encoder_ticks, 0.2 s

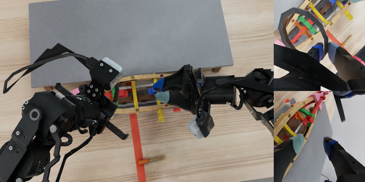R joints 28 39 -47 70 -51 -2 63, 299 -52 168, 18 91 -37, 31 30 90, 34. L joints -27 -31 36 108 -49 1 78, 275 49 192, 22 -41 -88, -69 -70 16, 7. Camera 130 14 824, 26 -3 -97, -12 -99 0
2364,2488,1517,2842,1470,2029,2769,34,1741,1699,2459,3282,1488,2060,2941,7

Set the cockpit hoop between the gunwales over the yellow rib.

2291,2530,1543,2857,1529,2048,2743,34,1641,1792,2589,3209,1561,2225,2985,0
